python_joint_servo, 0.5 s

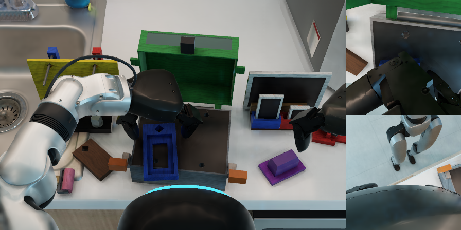R joints -54 -91 54 13 20 -49 29, 260 -199 149, -32 25 -91, 40 91 11, 67, tips -44 41 122, -44 117 117, -61 44 48. L joints -76 38 -74 48 14 -54 -7, 345 45 73, -25 -1 -97, 3 -100 1, 71, tips 43 44 123, 47 124 118, 60 45 48. Camera -114 -2 757, 59 3 -81, 4 -100 -2
right.servo_j([-0.948, -1.589, 0.939, 0.228, 0.351, -0.858, 0.506])
right.gripper.move(0.067)
right.move_thumb(-0.044, 0.041, 0.122)
right.move_index(-0.044, 0.117, 0.117)
right.move_middle(-0.061, 0.044, 0.048)
left.servo_j([-1.331, 0.657, -1.293, 0.842, 0.248, -0.949, -0.122])
left.gripper.move(0.071)
left.move_thumb(0.043, 0.044, 0.123)
left.move_index(0.047, 0.124, 0.118)
left.move_middle(0.060, 0.045, 0.048)

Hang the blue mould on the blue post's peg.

right.gripper.move(0.073)
right.move_thumb(-0.044, 0.042, 0.122)
right.move_index(-0.044, 0.116, 0.117)
left.servo_j([-1.315, 0.663, -1.293, 0.817, 0.250, -0.928, -0.121])
left.gripper.move(0.040)
left.move_thumb(0.043, 0.047, 0.124)
left.move_index(0.047, 0.123, 0.118)
